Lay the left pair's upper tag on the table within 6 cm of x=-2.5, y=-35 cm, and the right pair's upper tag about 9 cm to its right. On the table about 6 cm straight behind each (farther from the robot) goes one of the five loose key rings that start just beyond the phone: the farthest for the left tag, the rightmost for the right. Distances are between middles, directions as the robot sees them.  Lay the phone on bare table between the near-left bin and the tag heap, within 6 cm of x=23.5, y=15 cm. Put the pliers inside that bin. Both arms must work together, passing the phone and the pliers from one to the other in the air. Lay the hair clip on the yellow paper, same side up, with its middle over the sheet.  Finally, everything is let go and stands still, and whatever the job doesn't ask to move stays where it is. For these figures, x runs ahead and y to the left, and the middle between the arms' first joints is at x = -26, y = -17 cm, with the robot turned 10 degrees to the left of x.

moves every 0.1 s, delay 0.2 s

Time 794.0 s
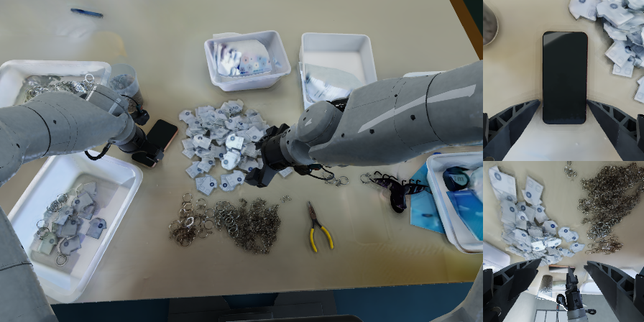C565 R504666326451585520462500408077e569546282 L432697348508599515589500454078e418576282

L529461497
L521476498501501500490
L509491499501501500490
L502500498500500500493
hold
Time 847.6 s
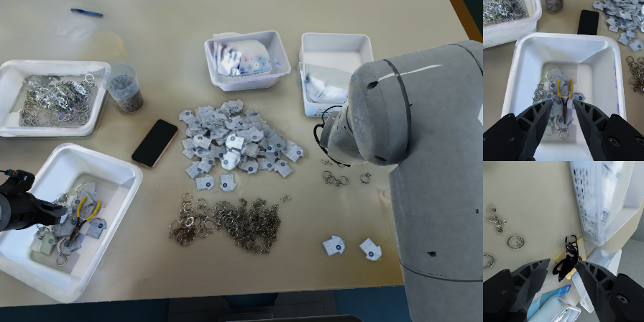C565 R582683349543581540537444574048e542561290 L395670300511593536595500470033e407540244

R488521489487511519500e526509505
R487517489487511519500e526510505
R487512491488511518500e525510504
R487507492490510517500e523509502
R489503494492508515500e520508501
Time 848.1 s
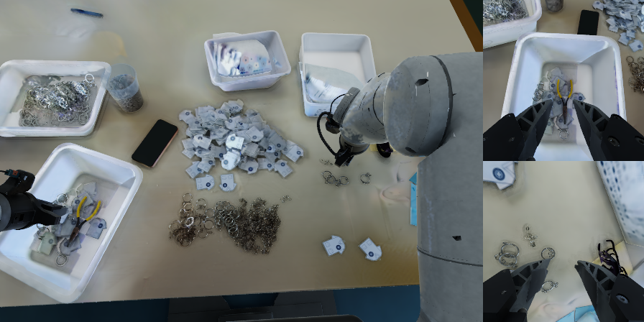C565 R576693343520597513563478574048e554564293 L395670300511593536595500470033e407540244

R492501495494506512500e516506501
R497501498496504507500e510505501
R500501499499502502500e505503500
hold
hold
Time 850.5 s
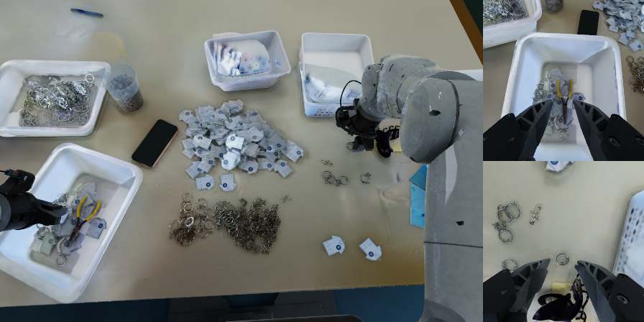C565 R579694354500600500495500600048e564577296 L395670300511593536595500470033e407540244

R501501499
R501501499
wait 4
R500502499500500500491
R500504499500500500491
R500505500500500500494
R500505500
R499505500
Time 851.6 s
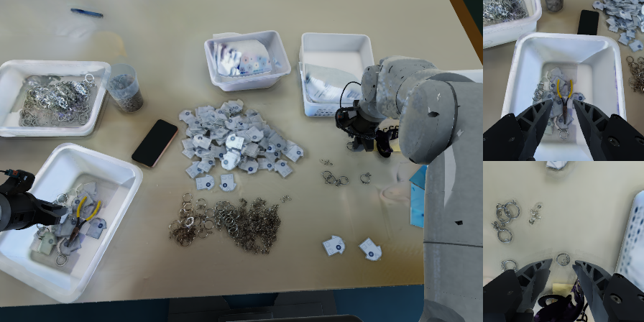C565 R579695353500600500495500600040e564578296 L395670300511593536595500470033e407540244

R499505500
R499505500
R499504500
R499504500
R499503501
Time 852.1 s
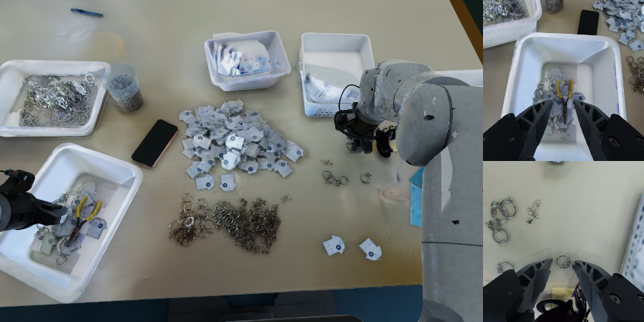C565 R580698353501600500495500600039e564580296 L395670300511593536595500470033e407540244

R499503501
R499503501
R500503500
R500503500
R499503501
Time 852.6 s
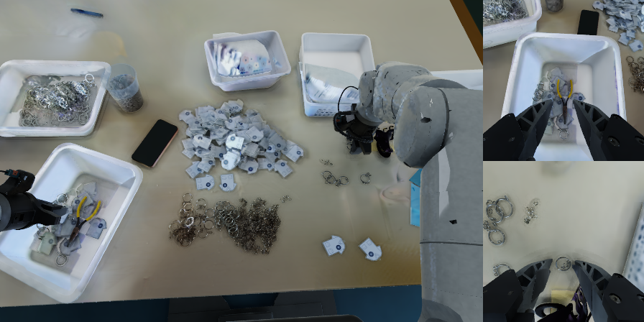C565 R580699353501600500495500600039e564582296 L395670300511593536595500470033e407540244

R500500500
R500500500
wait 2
R499501500
R499502500
R499502500500500500476
R499502499500500500476
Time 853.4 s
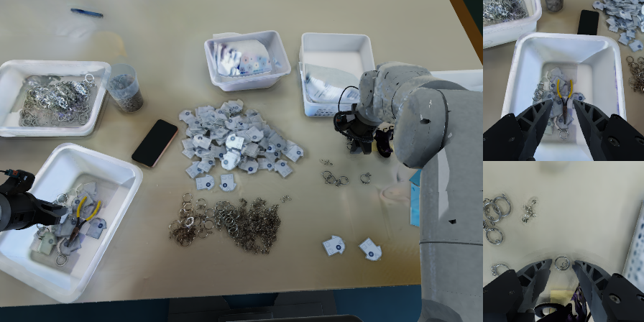C565 R580699354501600500495500600039e564582296 L395670300511593536595500470033e407540244

R499500499500500500486
R500499500500500500491
R500499500500500500491
R500499500500500500491
R498489498
R497479496
R492469493
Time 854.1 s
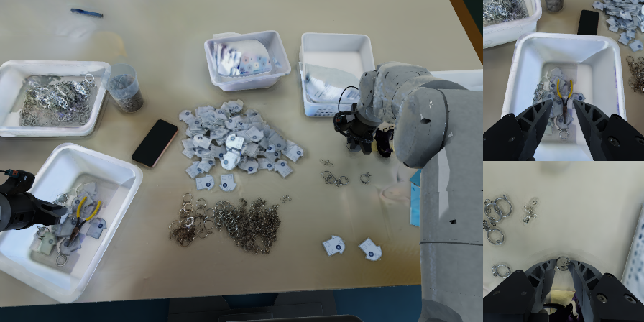C565 R580699353500600499496501600025e564581296 L395670300511593536595500470033e407540244

R488467488
R491478492
R498490499
R501498500
hold
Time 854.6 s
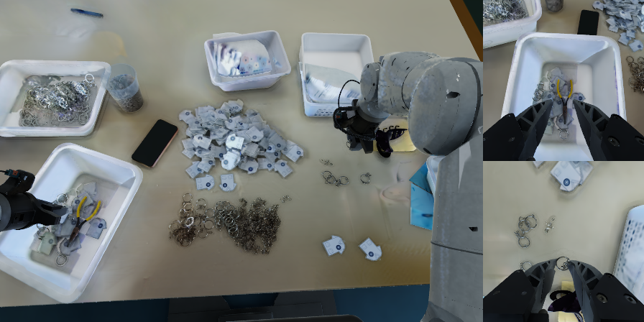C565 R576688349500600500496500600025e562568294 L395670300511593536595500470033e407540244

hold
R501499502
hold
hold
hold
hold
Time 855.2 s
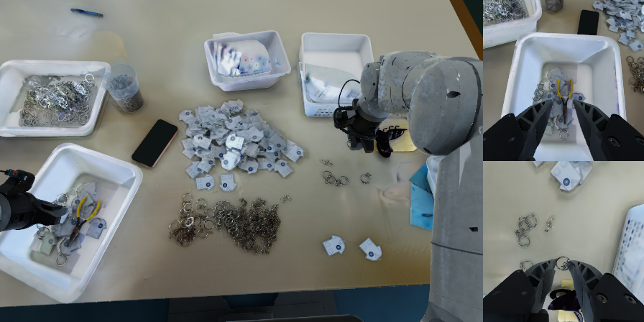C565 R576688349500600500496500600025e562568294 L395670300511593536595500470033e407540244

R500501498e499499500
R498504492500498499490e498496499
R496508483500497499490e497493498
R492510474499496499490e496489497
R489511467499494498490e495487496
R486511461499493499490e494485495
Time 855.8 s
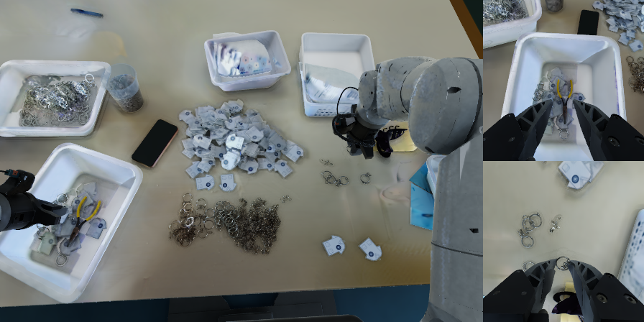C565 R576690344502600500492500600025e561566293 L395670300511593536595500470033e407540244

R483510454499492500490e493483494
R483508450499491500490e493483493
R481505448499490501490e493483493
R480502448499490502490e493483493
R480500449499490502490e494484493
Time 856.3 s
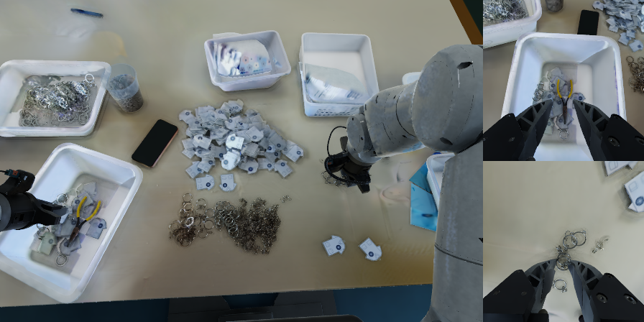C565 R570695324505600501478500598025e558559291 L395670300511593536595500470033e407540244

R481498453499491502490e494486493
R483496459499493503490e495488494
R487496469499494503490e496491495
R492497481499497502490e498495497
R496499492e499498499
